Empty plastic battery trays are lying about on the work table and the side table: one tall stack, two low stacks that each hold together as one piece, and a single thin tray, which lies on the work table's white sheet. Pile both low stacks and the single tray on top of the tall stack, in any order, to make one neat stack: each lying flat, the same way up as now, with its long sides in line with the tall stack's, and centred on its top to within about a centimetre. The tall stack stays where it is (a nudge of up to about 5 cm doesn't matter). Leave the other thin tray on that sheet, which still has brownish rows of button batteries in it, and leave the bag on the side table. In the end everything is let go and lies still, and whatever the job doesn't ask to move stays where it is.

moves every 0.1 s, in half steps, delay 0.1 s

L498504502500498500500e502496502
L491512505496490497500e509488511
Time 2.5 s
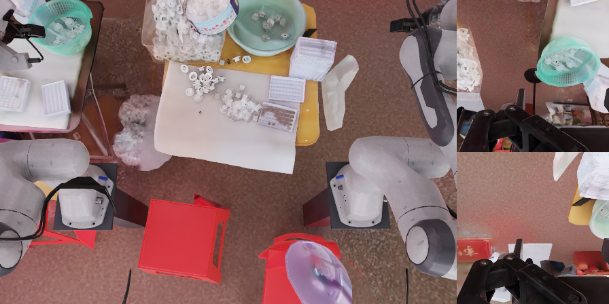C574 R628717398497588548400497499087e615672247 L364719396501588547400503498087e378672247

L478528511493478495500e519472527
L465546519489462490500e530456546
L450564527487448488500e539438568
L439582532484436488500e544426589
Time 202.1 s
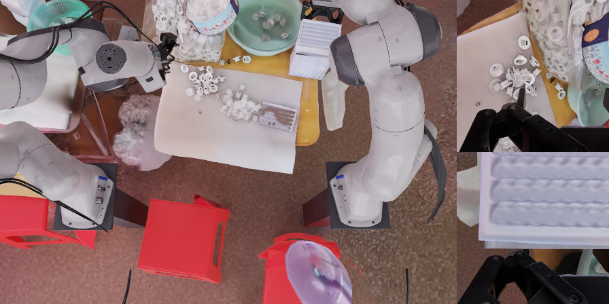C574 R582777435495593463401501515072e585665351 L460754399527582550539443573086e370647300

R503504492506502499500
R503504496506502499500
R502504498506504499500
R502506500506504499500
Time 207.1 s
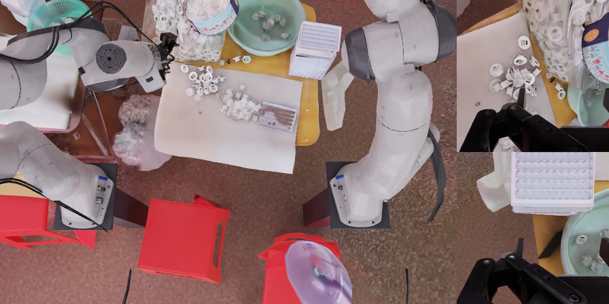C574 R584744445495594466401501516084e592663351 L460754399527582550539443573086e370647300

hold
hold
hold
hold
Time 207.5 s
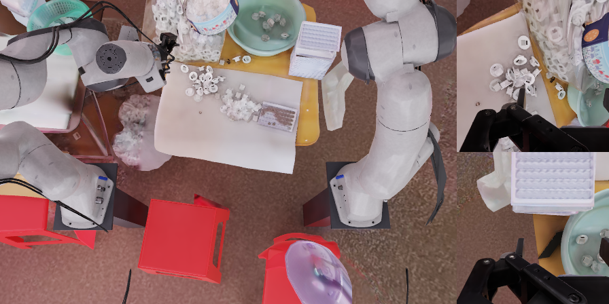C574 R584744445495594466401501516084e592663351 L460754399527582550539443573086e370647300

hold
hold
hold
hold
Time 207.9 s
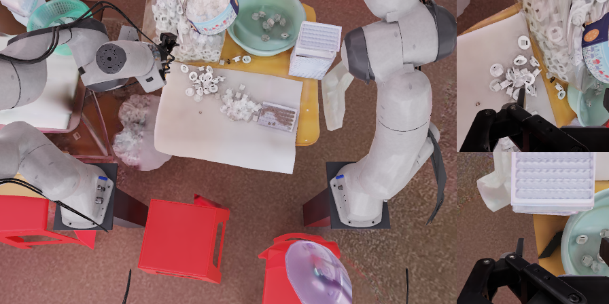C574 R584744445495594466401501516084e592663351 L460754399527582550539443573086e370647300

hold
hold
hold
hold
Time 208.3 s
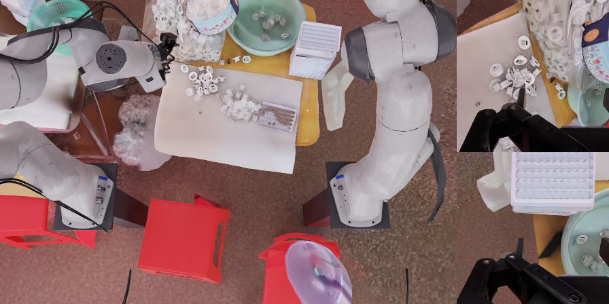C574 R584744445495594466401501516084e592663351 L460754399527582550539443573086e370647300

done
